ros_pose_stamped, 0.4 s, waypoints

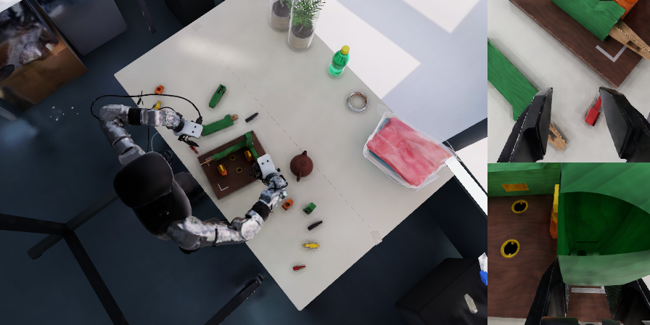R 346 -57 30, 14 78 -61, 98 -19 -1, 26. L 216 148 64, 32 -50 -80, -85 -52 -2, 43. Camera 107 -282 1257, 15 21 -97, 79 -61 -1
right_pose: {position: {x: 0.3464, y: -0.0566, z: 0.0299}, orientation: {x: -0.691, y: -0.571, z: -0.339, w: 0.286}}
right_gripper: {position: 0.0261}
left_pose: {position: {x: 0.2157, y: 0.1478, z: 0.0641}, orientation: {x: 0.826, y: -0.467, z: 0.279, w: 0.147}}
left_gripper: {position: 0.0426}

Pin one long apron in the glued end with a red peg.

right_pose: {position: {x: 0.3465, y: -0.0570, z: 0.0299}, orientation: {x: -0.690, y: -0.572, z: -0.339, w: 0.286}}
right_gripper: {position: 0.0000}
left_pose: {position: {x: 0.1813, y: 0.1932, z: 0.0641}, orientation: {x: 0.717, y: -0.642, z: 0.205, w: 0.177}}
left_gripper: {position: 0.0427}
